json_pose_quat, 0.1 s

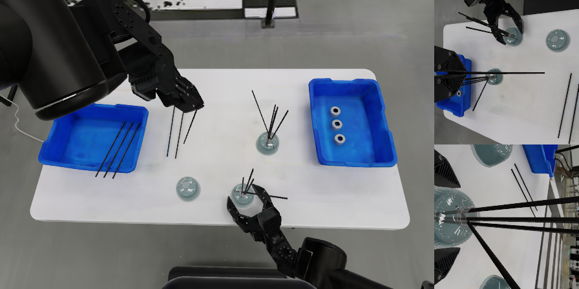R 344 -43 22, 80 44 -42, 48 -88 0, 80. L 439 66 389, 12 -41 -90, 99 10 8, 3. Camera 151 -1 856, 39 4 -92, 3 -100 -3
{"right": {"position": [0.344, -0.043, 0.022], "rotation": [0.134, -0.816, -0.207, -0.523], "gripper": 0.080}, "left": {"position": [0.439, 0.066, 0.389], "rotation": [0.187, 0.660, 0.719, -0.115], "gripper": 0.003}}

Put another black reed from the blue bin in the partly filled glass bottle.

{"right": {"gripper": 0.059}, "left": {"position": [0.376, 0.034, 0.376], "rotation": [0.225, 0.638, 0.712, -0.189], "gripper": 0.000}}
